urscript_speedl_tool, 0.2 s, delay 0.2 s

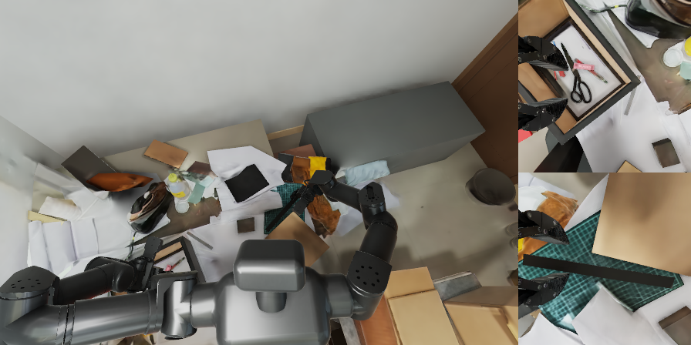R 195 1340 424, -17 98 4, -83 -17 54, 48. L -402 1136 58, 2 100 8, 97 0 -23, 46. Camera 1394, -1 91 41, 100 1 0

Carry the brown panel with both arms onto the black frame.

speedl(in_tool([0.046, -0.072, -0.030, -0.44, 0.27, -0.53]), a=5) # right
rq_move(121) # right
speedl(in_tool([0.000, 0.000, 0.000, 0.00, 0.00, 0.00]), a=5) # left
rq_move(143) # left
